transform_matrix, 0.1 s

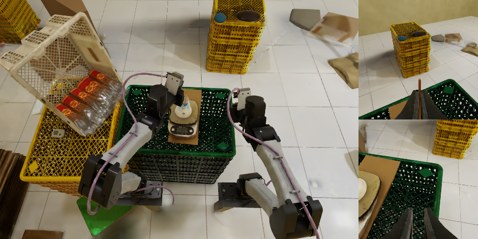R 314 -178 221, 82 14 -56, 17 -99 -1, 11. L 377 48 286, 86 -47 -18, -48 -88 0, 2. Camera -142 39 958, 46 2 -89, 2 -100 -1
right matrix: 0.555 0.166 0.815 0.314 0.089 -0.986 0.140 -0.178 0.827 -0.005 -0.562 0.221; gripper: 0.011
left matrix: 0.161 -0.475 0.865 0.377 -0.090 -0.880 -0.467 0.048 0.983 -0.003 -0.185 0.286; gripper: 0.002

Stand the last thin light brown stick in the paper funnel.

right matrix: 0.555 0.167 0.815 0.314 0.089 -0.986 0.142 -0.178 0.827 -0.007 -0.562 0.222
left matrix: 0.118 -0.444 0.888 0.392 -0.055 -0.896 -0.441 0.029 0.991 0.003 -0.130 0.280
